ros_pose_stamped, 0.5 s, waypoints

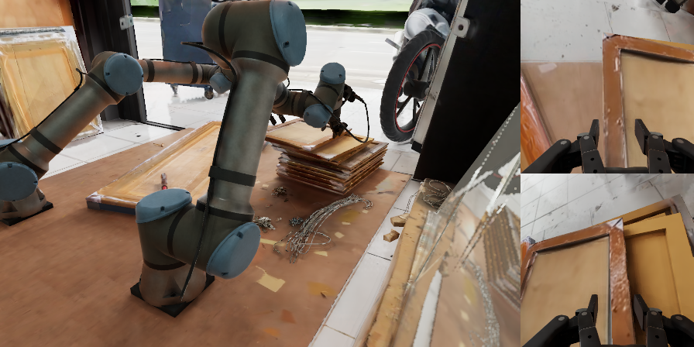R 763 -416 191, 61 18 -77, -15 -93 -34, 50. L 808 -176 186, 35 -39 -85, -19 -92 34, 49. Camera -442 -845 575, 78 47 -41, 52 -85 0
right_pose: {position: {x: 0.7633, y: -0.4156, z: 0.1906}, orientation: {x: -0.932, y: 0.129, z: -0.308, w: 0.141}}
right_gripper: {position: 0.0497}
left_pose: {position: {x: 0.8076, y: -0.1762, z: 0.1855}, orientation: {x: 0.961, y: -0.060, z: 0.192, w: 0.191}}
left_gripper: {position: 0.0494}

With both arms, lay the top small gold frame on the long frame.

right_pose: {position: {x: 0.7687, y: -0.4114, z: 0.1799}, orientation: {x: -0.932, y: 0.130, z: -0.308, w: 0.141}}
right_gripper: {position: 0.0502}
left_pose: {position: {x: 0.8109, y: -0.1817, z: 0.1776}, orientation: {x: 0.961, y: -0.060, z: 0.193, w: 0.191}}
left_gripper: {position: 0.0496}
